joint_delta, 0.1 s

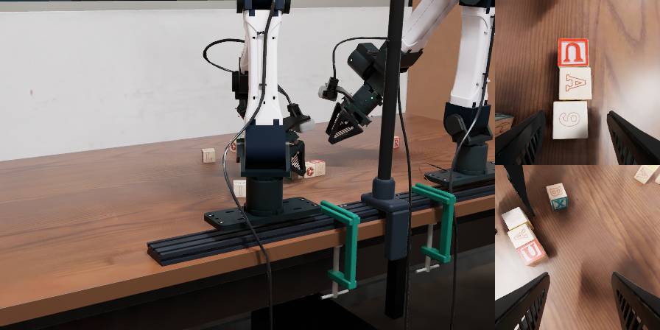R joints 7 87 37 -10 -28 -44, 311 -132 80, 40 52 -76, 84 -53 8, 61. L joints -27 109 53 -16 33 56, 273 4 27, -3 -60 -80, -100 0 4, 61. Camera -897 812 408, 83 -49 -26, -51 -86 0

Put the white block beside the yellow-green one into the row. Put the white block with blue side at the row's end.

R565569576492502512501 L521405452494498493501
